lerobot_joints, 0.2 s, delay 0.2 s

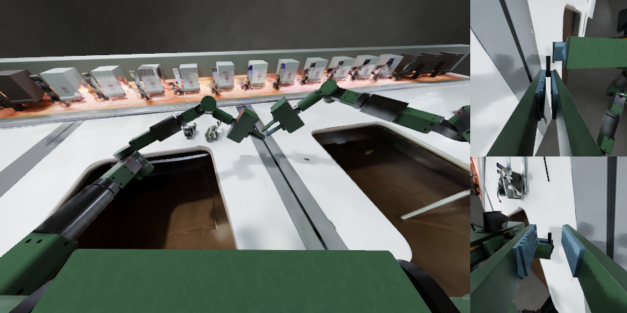R joints 4 61 -4 -66 130 64 30, 675 -155 904, 3 69 -73, -2 -73 -69, 30. L joints 10 92 -22 -61 -106 55 -49, 646 -129 891, -3 -87 -50, -2 -50 87, 7. Torso joints 547. Base. Head 0 46. Camera 138 -1 1283, 69 0 -72, 0 -100 0
{"right_j1.pos": 4.1, "right_j2.pos": 60.6, "right_j3.pos": -3.9, "right_j4.pos": -65.9, "right_j5.pos": 130.4, "right_j6.pos": 64.1, "right_j7.pos": 29.7, "right_grip.pos": 35, "left_j1.pos": 10.0, "left_j2.pos": 91.6, "left_j3.pos": -22.4, "left_j4.pos": -61.5, "left_j5.pos": -105.7, "left_j6.pos": 55.0, "left_j7.pos": -49.3, "left_grip.pos": 8, "t1.pos": 546.8, "forward.pos": 0.0, "left.pos": 0.0, "turn_left.pos": 0.0, "pan.pos": 0.0, "tilt.pos": 45.8}

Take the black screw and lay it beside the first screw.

{"right_j1.pos": 3.2, "right_j2.pos": 61.5, "right_j3.pos": -4.2, "right_j4.pos": -66.1, "right_j5.pos": 129.9, "right_j6.pos": 62.7, "right_j7.pos": 30.0, "right_grip.pos": 28, "left_j1.pos": 10.0, "left_j2.pos": 91.6, "left_j3.pos": -22.4, "left_j4.pos": -61.5, "left_j5.pos": -105.7, "left_j6.pos": 55.0, "left_j7.pos": -49.3, "left_grip.pos": 0, "t1.pos": 546.8, "forward.pos": 0.0, "left.pos": 0.0, "turn_left.pos": 0.0, "pan.pos": 0.0, "tilt.pos": 45.6}
